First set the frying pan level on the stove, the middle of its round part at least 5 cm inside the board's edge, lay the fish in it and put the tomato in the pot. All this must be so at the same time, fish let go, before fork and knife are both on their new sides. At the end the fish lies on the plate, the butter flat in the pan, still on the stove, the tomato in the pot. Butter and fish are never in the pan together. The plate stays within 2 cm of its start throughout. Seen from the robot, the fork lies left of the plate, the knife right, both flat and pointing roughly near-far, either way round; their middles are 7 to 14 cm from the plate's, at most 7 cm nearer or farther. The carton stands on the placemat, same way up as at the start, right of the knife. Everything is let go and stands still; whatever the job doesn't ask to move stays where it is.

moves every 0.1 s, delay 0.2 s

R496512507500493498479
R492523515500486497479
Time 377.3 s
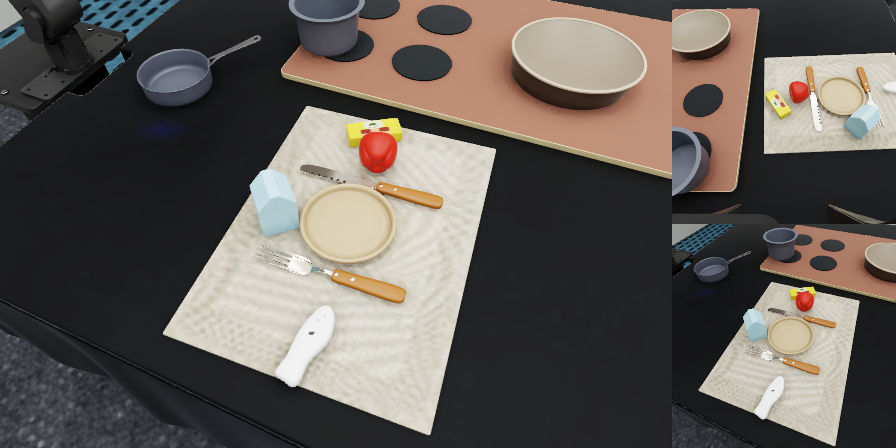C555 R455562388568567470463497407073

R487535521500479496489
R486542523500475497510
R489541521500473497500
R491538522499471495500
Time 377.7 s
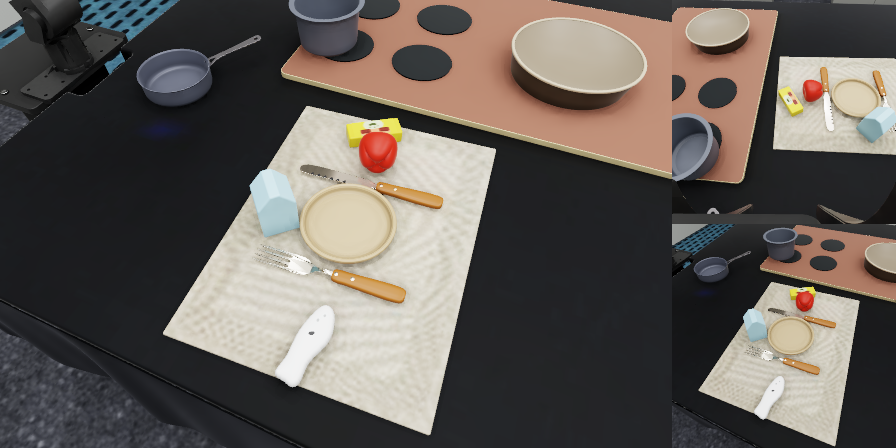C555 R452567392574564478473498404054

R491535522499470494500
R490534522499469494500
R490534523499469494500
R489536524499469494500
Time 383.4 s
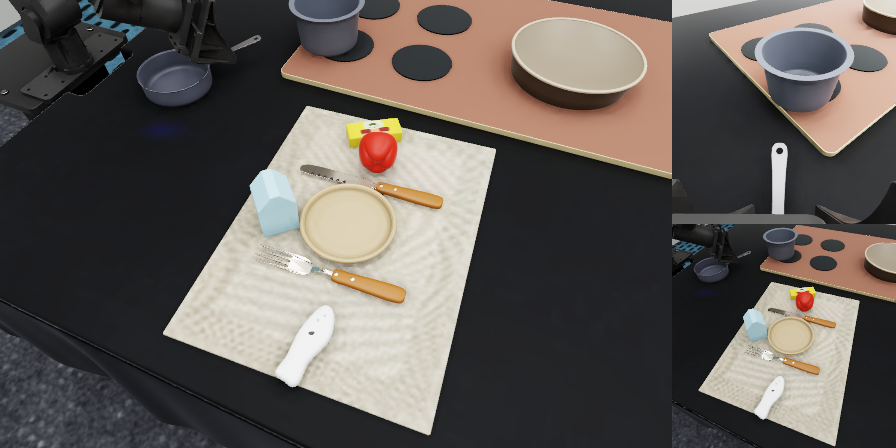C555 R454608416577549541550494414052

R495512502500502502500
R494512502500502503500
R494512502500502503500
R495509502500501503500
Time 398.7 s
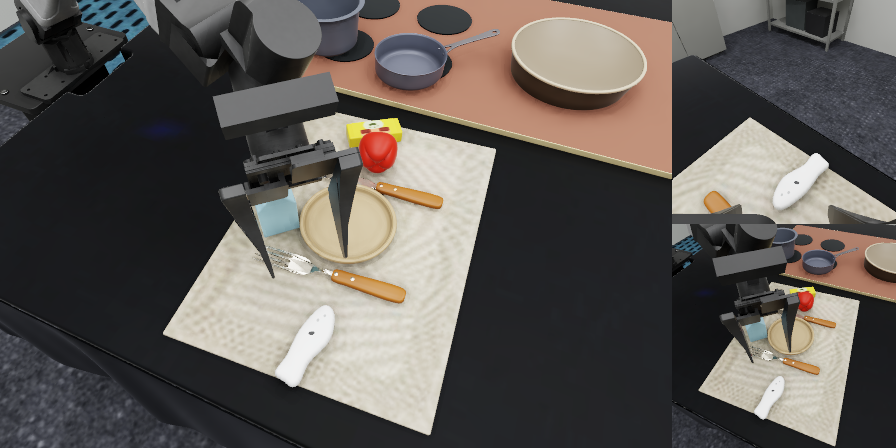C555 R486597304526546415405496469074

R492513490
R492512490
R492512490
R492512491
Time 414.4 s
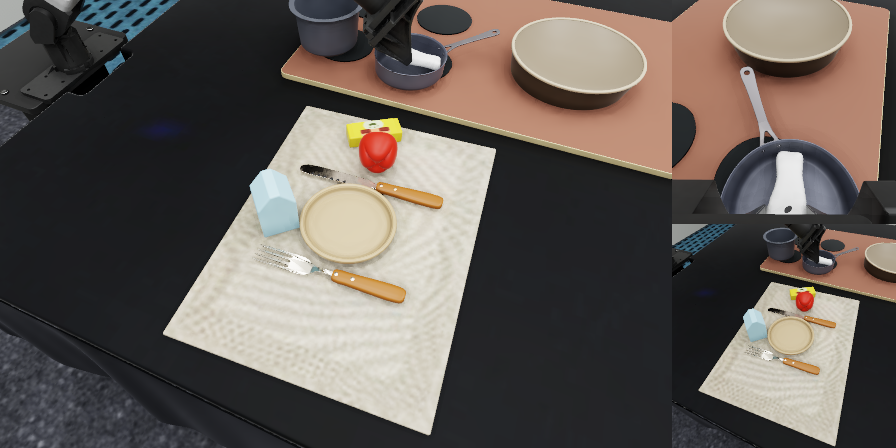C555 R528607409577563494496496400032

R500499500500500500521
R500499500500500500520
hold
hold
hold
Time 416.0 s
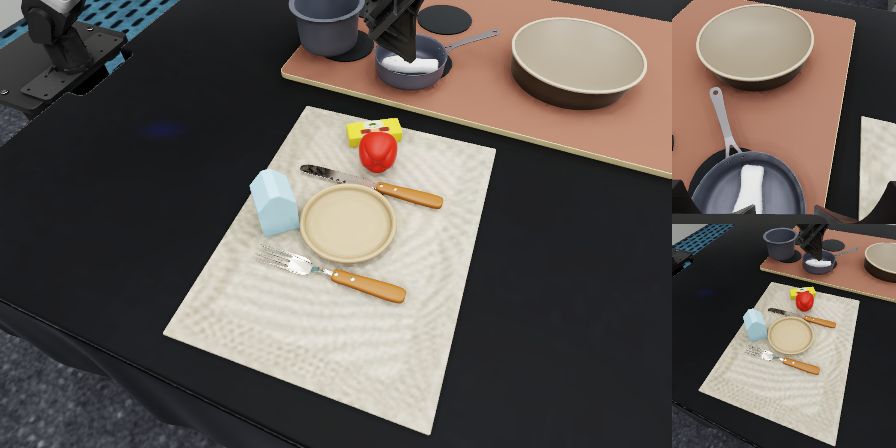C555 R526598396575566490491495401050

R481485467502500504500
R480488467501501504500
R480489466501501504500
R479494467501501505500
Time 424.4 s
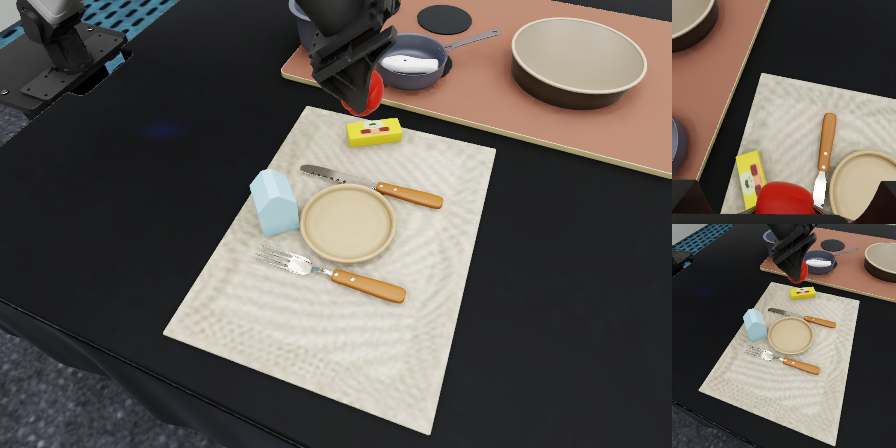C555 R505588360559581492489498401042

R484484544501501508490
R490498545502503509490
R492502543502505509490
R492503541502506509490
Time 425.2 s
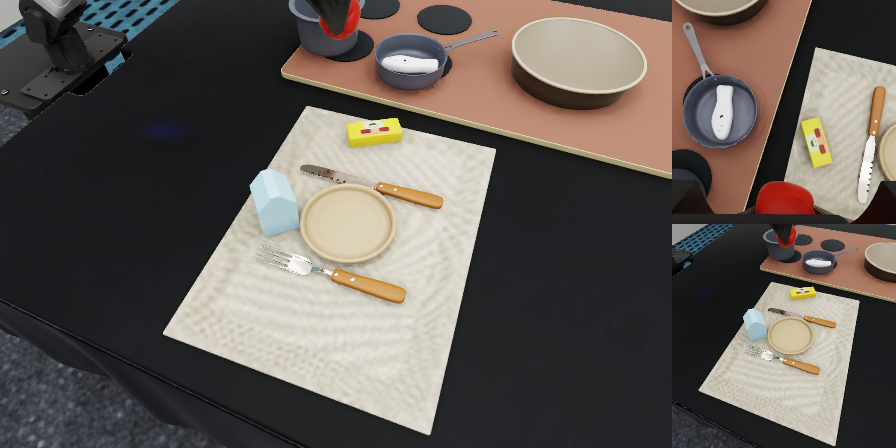C555 R500580386546589495492498400042

R492505542501506508490
R491507540501506508490
R491509541501506508490
R490511542501506508490
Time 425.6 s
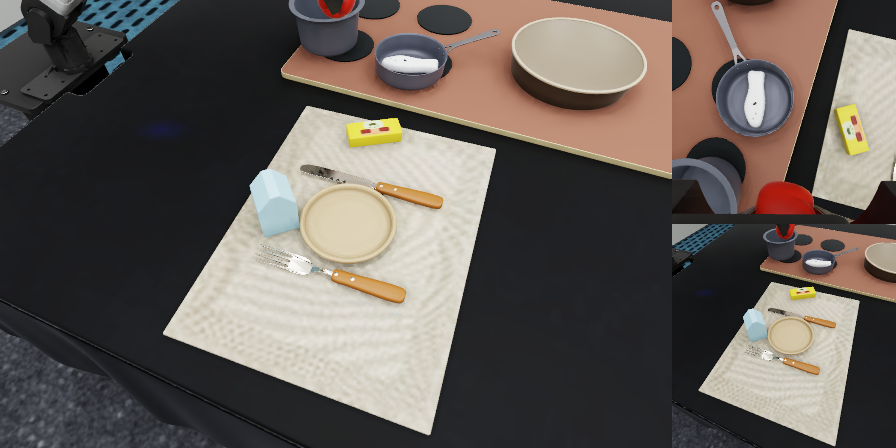C555 R499581401539592495492498400042

R490513540501506509490
R489516539500506509490
R489518535500506509490
R492519530500506508490
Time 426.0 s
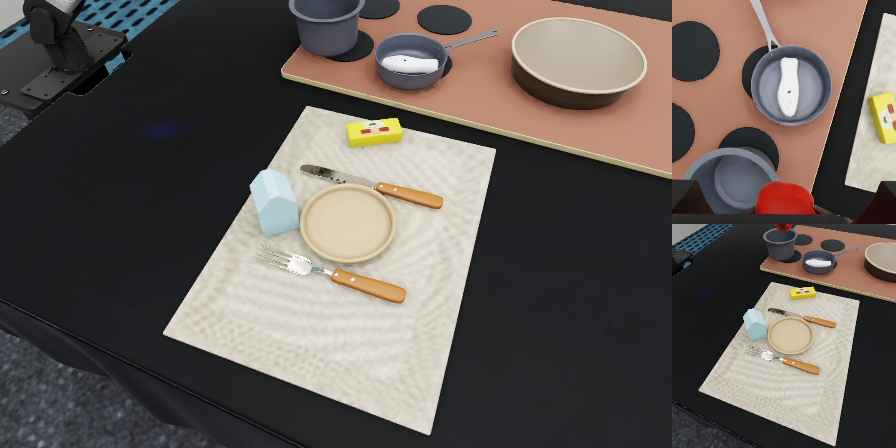C555 R497582415535594496492499400042

R492521524500506508490
R493521515500506508490
R493522511499505508490
R494523510499505508490
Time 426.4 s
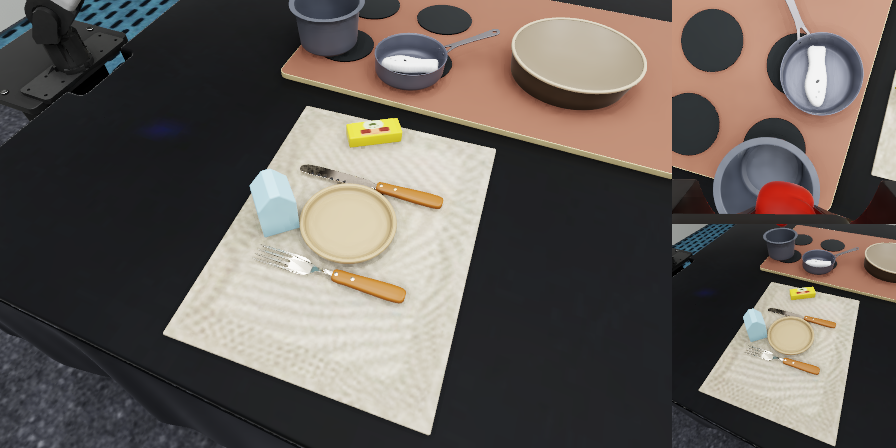C555 R496582425532595496491499400042

R495522510499504507490
R495522511499504507490
R495522511499503507490
R495522510499503507490
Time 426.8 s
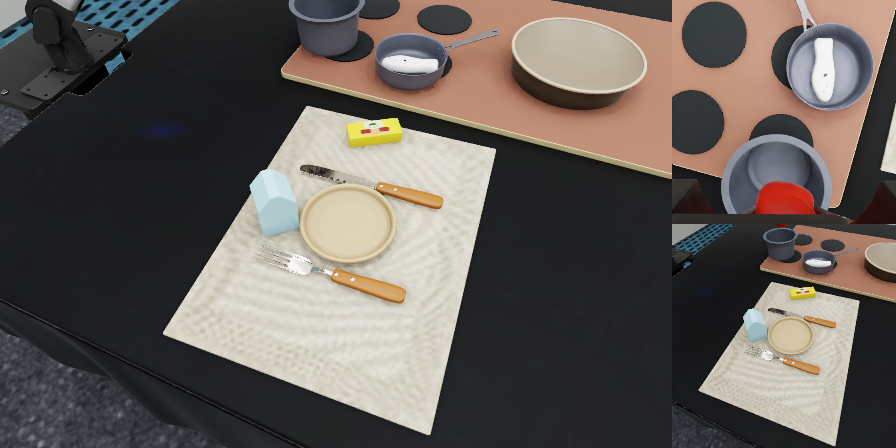C555 R495584428530595496489499401042

R495523509499503507490
R495522507499503506490
R495520505499503506490
R497517503499503505490
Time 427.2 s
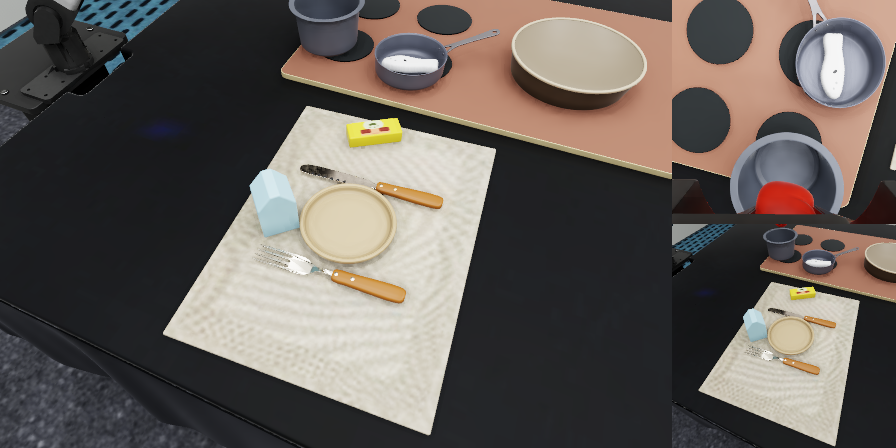C555 R495586431529596496489499401042

R500513502499503503490
R500512502499503503490
R500512501499503503490
R500512501499502503490
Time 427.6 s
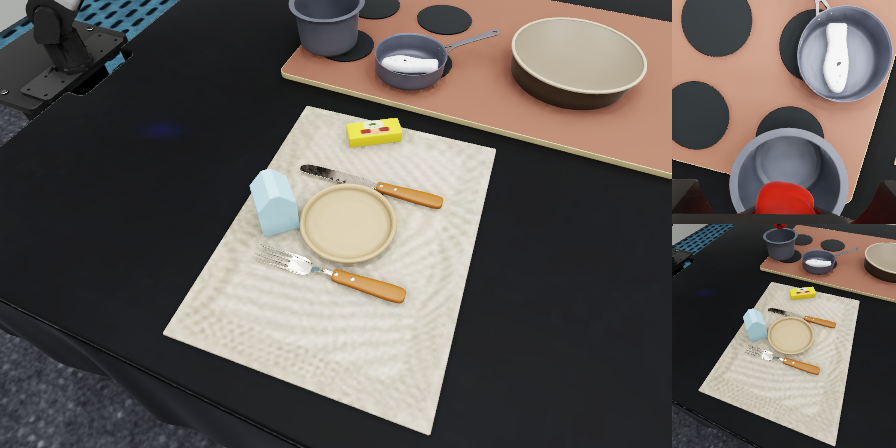C555 R494587432527596496489499401042

R499509501
R499504501
hold
hold
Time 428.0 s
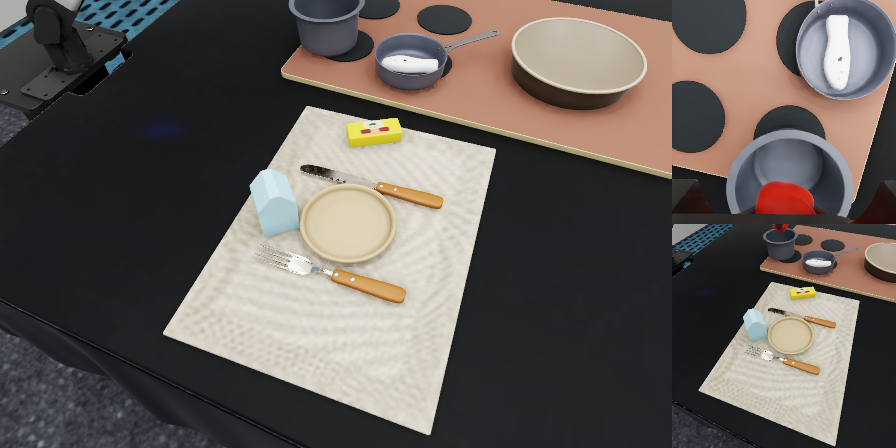C555 R494590432524597495487498401042

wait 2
R499512500
R499521500
R501518500
R510503500500500492490
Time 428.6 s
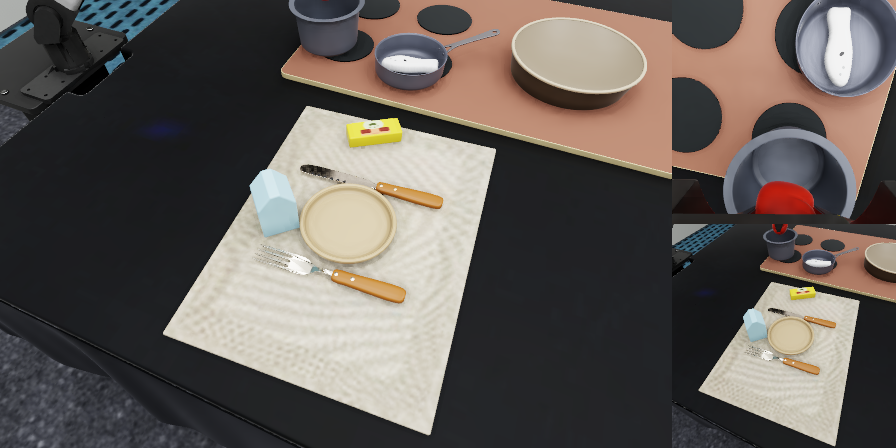C555 R492595432520598494486497401042

R518491501501500487490
R517489501501500487490
R514487501501500488490
R513483501501500489490
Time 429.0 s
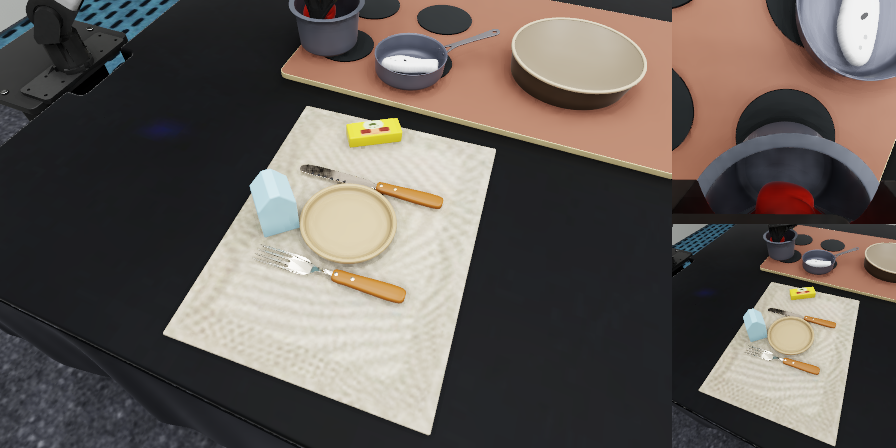C555 R490606432513599493487495401042

R513482501501500489490
R513482501501500489490
R511484501501500490490
R510484501501500490490
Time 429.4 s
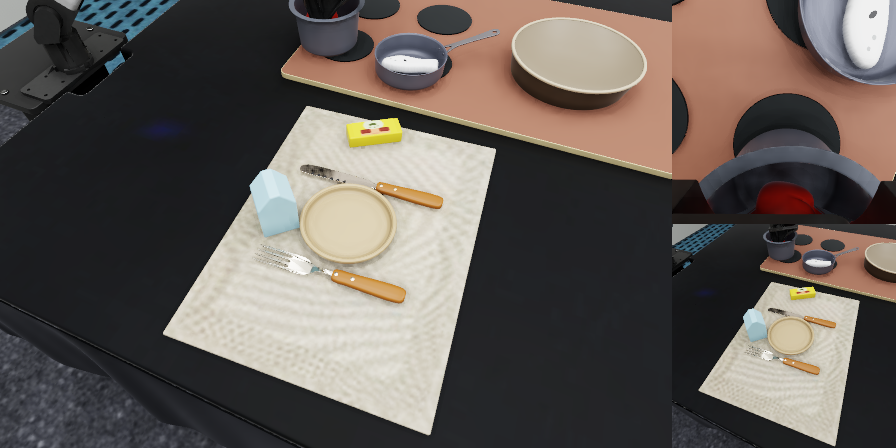C555 R491609432515599494487496401042

R511481501501500490490
R511481501501500491490
R511481501501500491490
R511481501501500491490
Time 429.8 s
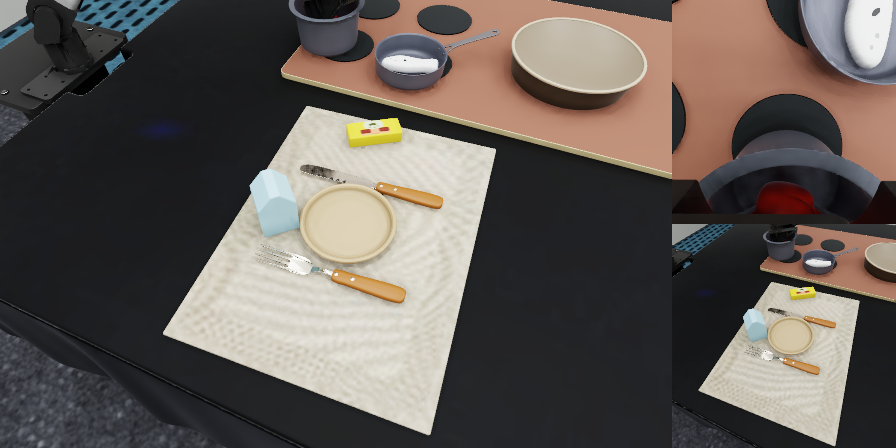C555 R491610432516599494486496401042

R511481501501500491490
R511481501501500491490
R510482501501500492490
R506484501500500495490
R502490500
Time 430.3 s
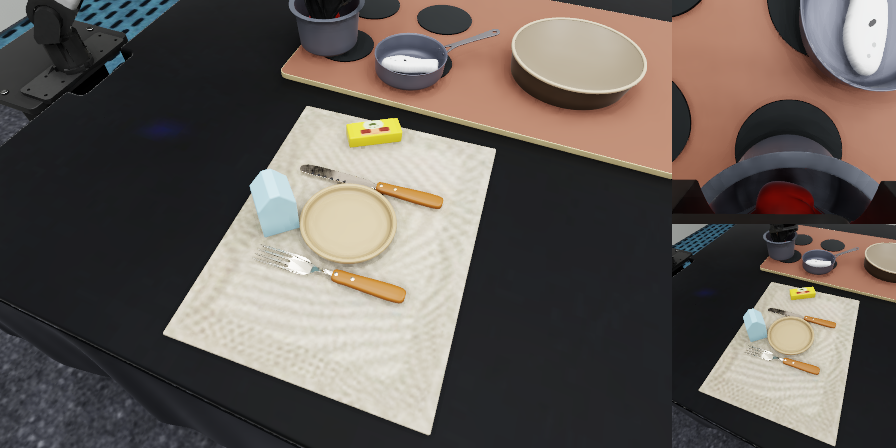C555 R492608432520598494486497401042

R500497500
hold
hold
R500499500500500500519
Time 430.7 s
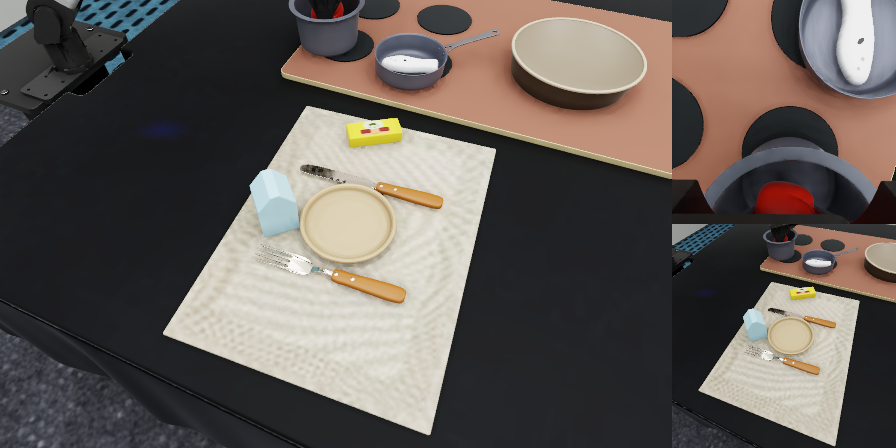C555 R493605432524597494486497401042

R500500500500500500519
R499500500500500501519
hold
hold
R497503500
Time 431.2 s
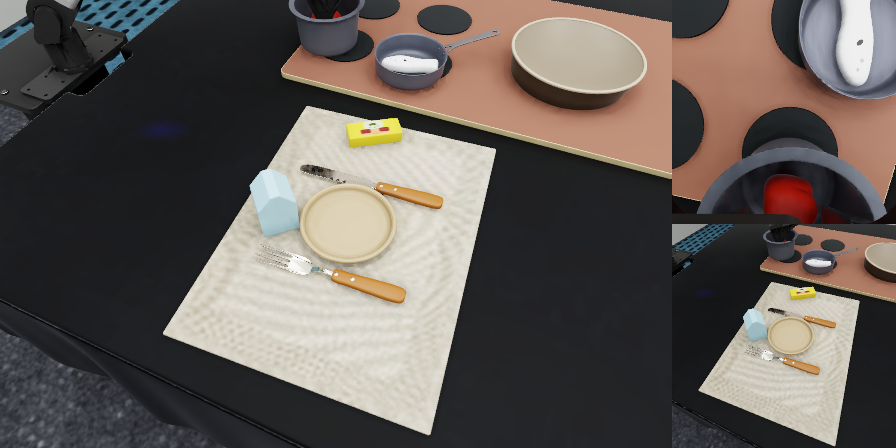C555 R494605432524597494486497401061

R496504500
R497504500
R497488500
R498472500
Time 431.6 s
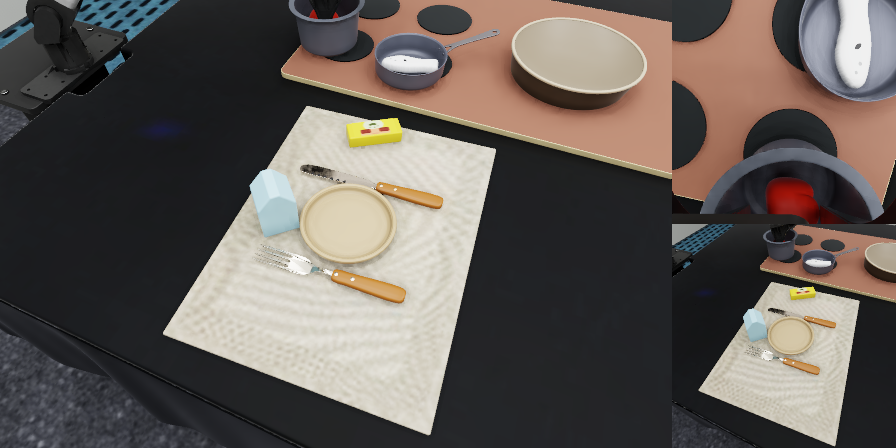C555 R494604432525597494486498401060

R503456497500500496500
R504453494499499494500
R507468482497499493500
R514475471496498491500
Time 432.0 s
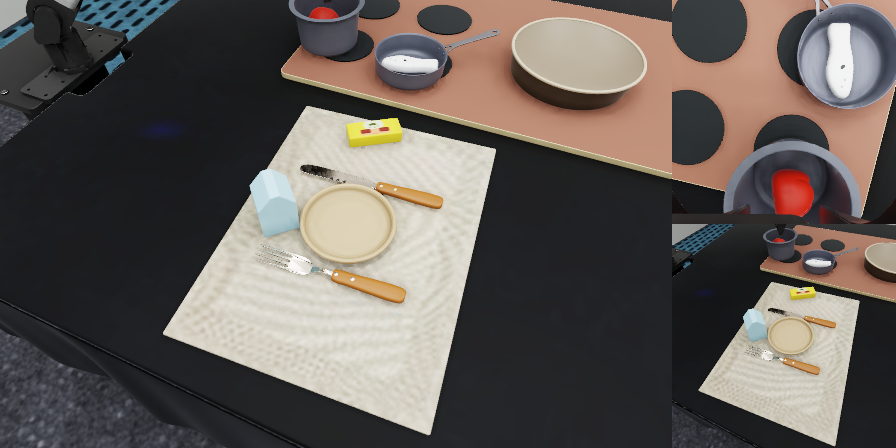C555 R496591432531595495486499401060

R523486464496497488500
R530489455496498484500
R534490456496498482500
R536496460496497481500
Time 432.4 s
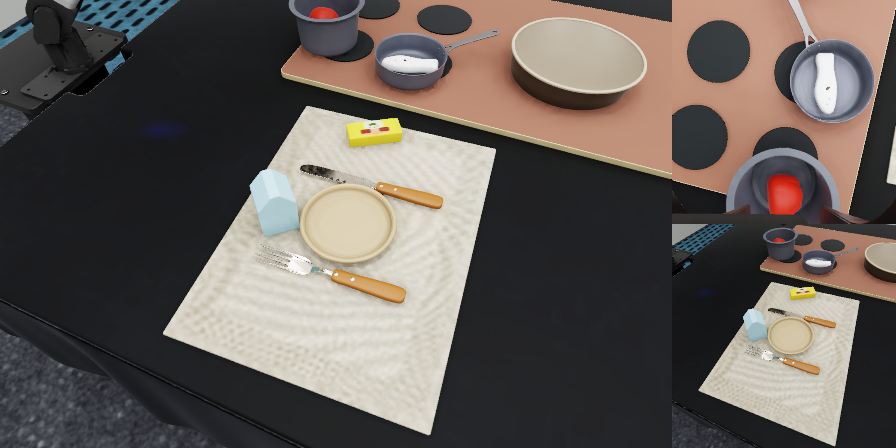C555 R500584427538592493487498401060

R539500465496495479500
R536501472497495480500
R534508478498495483500
R532510483498496484500
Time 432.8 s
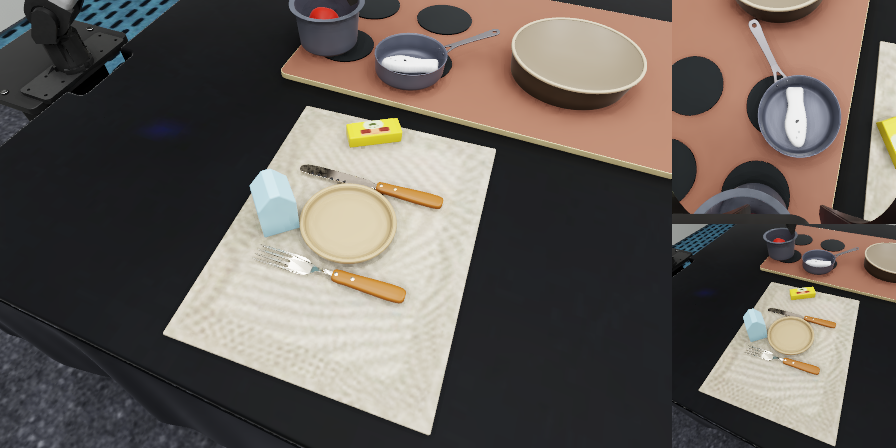C555 R506586417548587490486496401060

R528511488499496486500
R523511491500496489500
R519502492500496490500
R517502492500497492500
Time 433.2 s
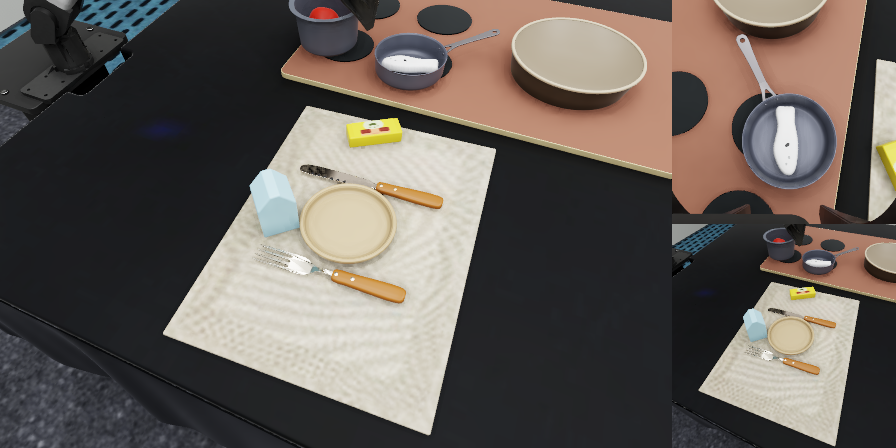C555 R512594412556582488487495401060

R513508492500497494500
R510512493501497496500
R507516493501497498500
R507517493501497499500
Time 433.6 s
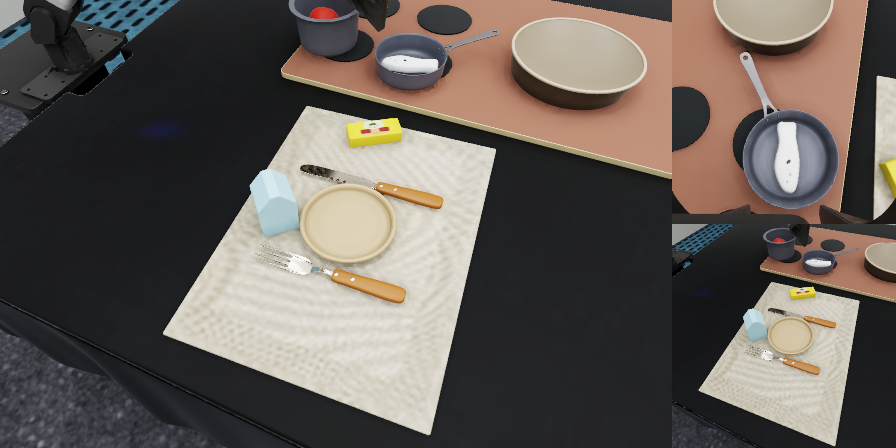C555 R516593412561578488487495401060

R507518492
R507522492
R506523493
R504524493
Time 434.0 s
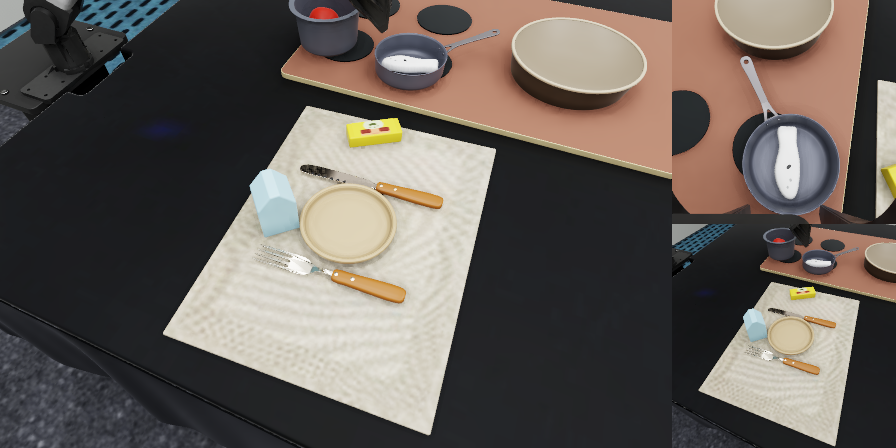C555 R518593411563577488488495401060

R503525494
R502525494501498502500
R502525494501498502500
R502525494501498502500
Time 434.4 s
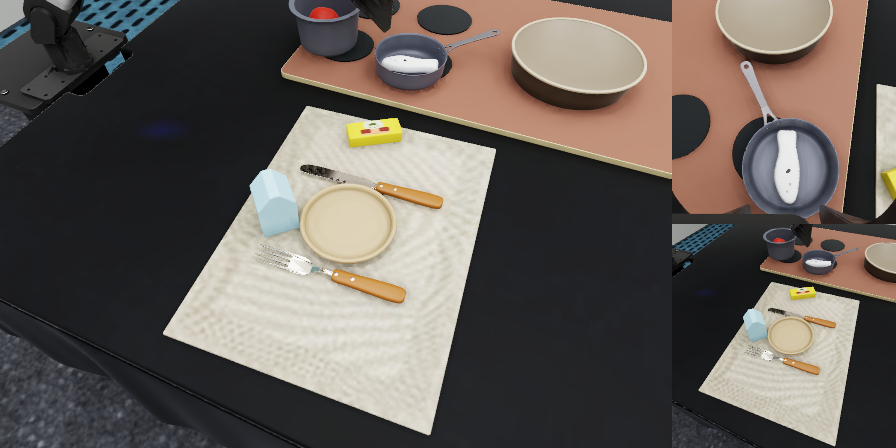C555 R518593411564576488488495401060

R501521494501498502500
R501514496
R501504499
R503497502
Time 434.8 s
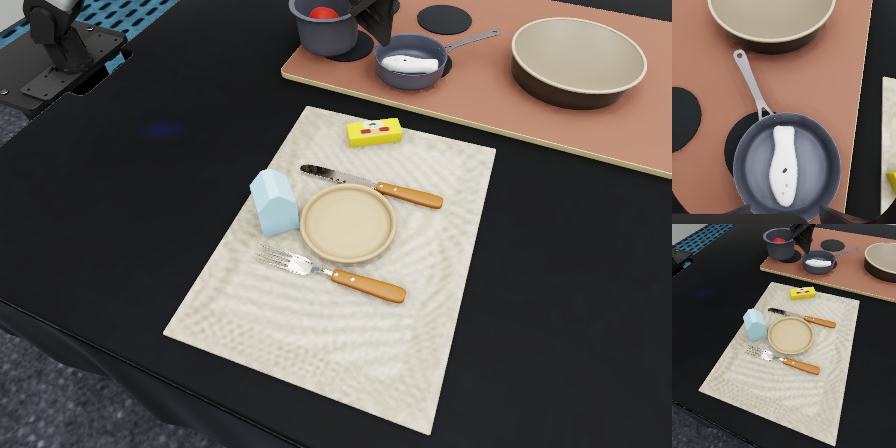C555 R518599410562578490489496401060

R502495502
R501496502
R500497502
R500497502
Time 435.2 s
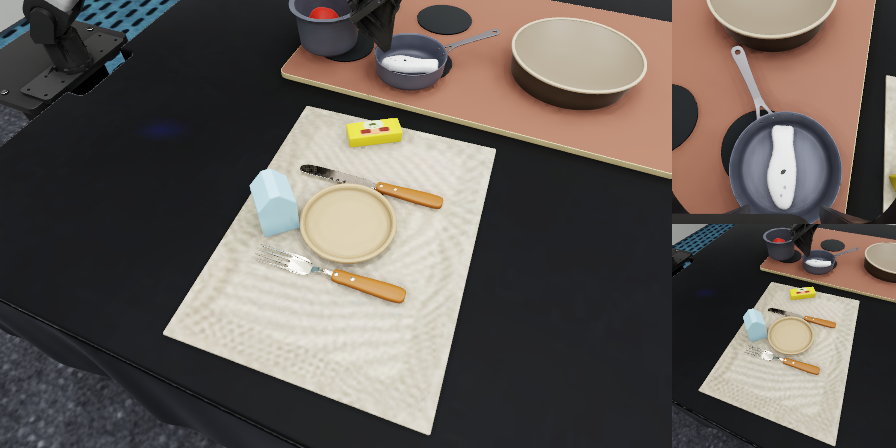C555 R519600409563577490489496401060

R500497501
R500497501
R500497501
R500497501
R500497500
R500497500
R500497500
R500497500
R500497500
R500497500
R500497500
R500497499
R508505500500501500486
R515512501500502500486
R515515501500502501495
R511528501501502503508
R506533502501502505500
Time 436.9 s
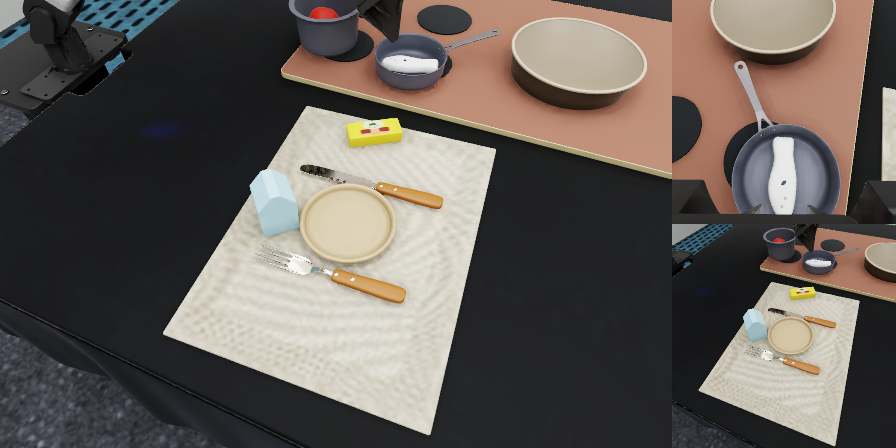C555 R522597409565575490489496401043

R505531502501502504500
R506526502500502503500
R506521502
R507519502
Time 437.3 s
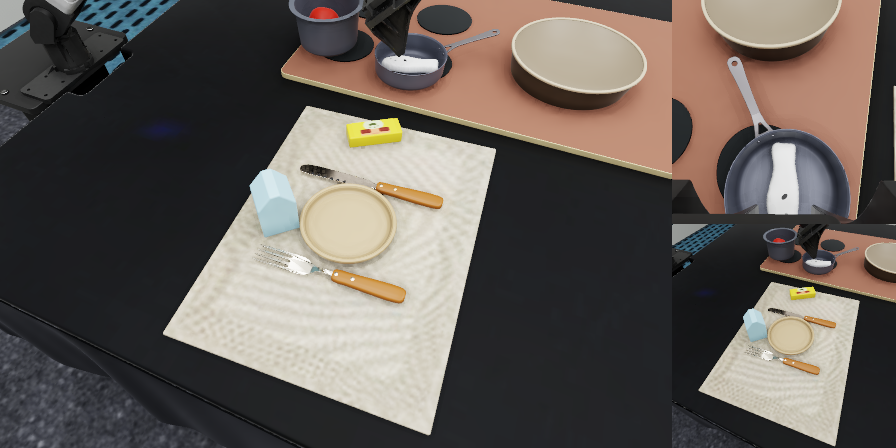C555 R525604409563577490489497401045

R506518502
R507519502
R508519502
R508518502
